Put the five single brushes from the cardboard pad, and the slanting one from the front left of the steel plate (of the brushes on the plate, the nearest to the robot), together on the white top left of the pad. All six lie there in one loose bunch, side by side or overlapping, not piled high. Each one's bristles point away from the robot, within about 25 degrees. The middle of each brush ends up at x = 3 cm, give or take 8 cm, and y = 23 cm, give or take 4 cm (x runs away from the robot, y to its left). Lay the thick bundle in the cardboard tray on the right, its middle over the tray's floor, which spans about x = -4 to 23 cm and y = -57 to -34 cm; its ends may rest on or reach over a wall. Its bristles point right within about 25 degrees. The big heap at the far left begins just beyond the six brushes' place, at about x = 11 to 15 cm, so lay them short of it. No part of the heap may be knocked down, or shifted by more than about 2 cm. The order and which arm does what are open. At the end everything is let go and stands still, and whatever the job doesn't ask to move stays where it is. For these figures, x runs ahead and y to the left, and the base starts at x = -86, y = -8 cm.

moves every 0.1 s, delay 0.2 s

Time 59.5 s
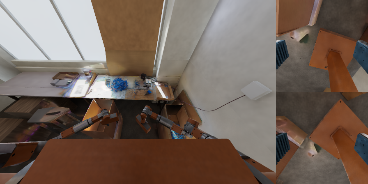C548 R513711315501600500565500424088e586639288 L433712326500600500595500531088e376639272 E500548

B519496500
B519496500
B519496499
B519496499
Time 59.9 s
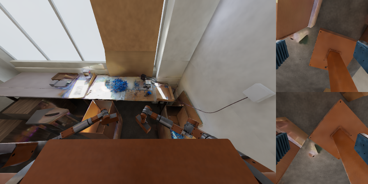C548 R509717312501600500564500423088e582645284 L429718323500600500595500530088e372645270 E500548

B519496500
B519496500
B519496500
B518496499
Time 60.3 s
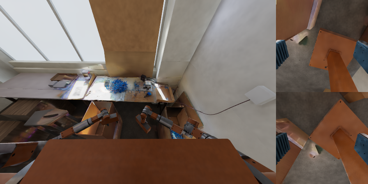C548 R512711315501600500564500423088e585639287 L433712327500600500595500530088e375639273 E500548

B518496499
B518496499
B519496500
B519496500
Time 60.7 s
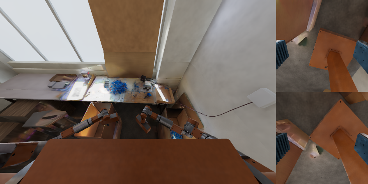C548 R508712316501600500564500423088e580640288 L428713328500600500595500530088e370640274 E500548

B519496500
B519496500
B519496500
B519496499
